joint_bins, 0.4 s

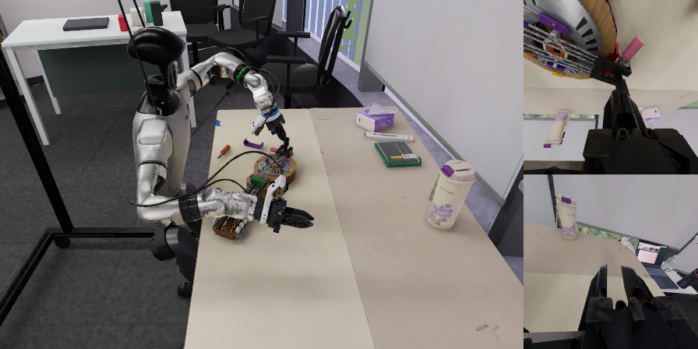R joints -9 -64 -5 -9 50 22 -15, 376 -322 166, 97 -16 -16, -12 -96 25, 21. L joints -100 66 -98 1 34 -31 -45, 350 155 102, 43 2 -90, -5 100 0, 0. Camera 257 -963 768, 1 81 -59, 100 -2 0

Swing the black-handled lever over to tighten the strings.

128 128 128 128 128 128 128 65 133 126 123 155 145 113 155 0
